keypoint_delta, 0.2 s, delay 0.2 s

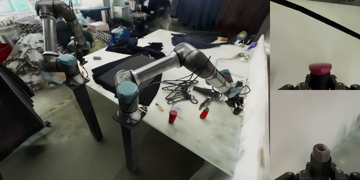R 777 732 604, 22 61 -76, -97 11 -20, 36. L -670 768 1391, 0 100 1, -86 0 52, 37. Camera 847, 0 66 75, 100 1 0

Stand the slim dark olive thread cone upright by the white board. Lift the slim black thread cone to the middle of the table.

R513564512462492483531481495 L500500500532500481468500519
